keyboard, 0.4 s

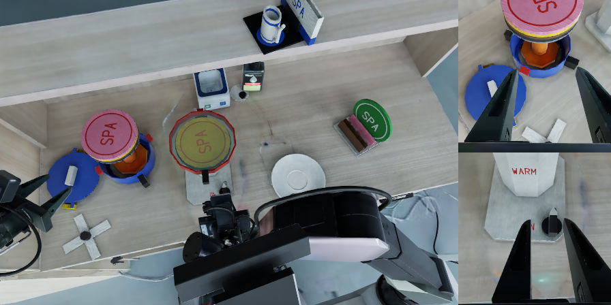R -19 686 145, -14 50 85, 99 1 16, 26. L -345 569 149, 38 50 78, 90 1 -44, 50. Camera 792, 0 93 36, 100 0 0

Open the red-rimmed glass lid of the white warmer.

R> a29 r64 w6 i9 e4
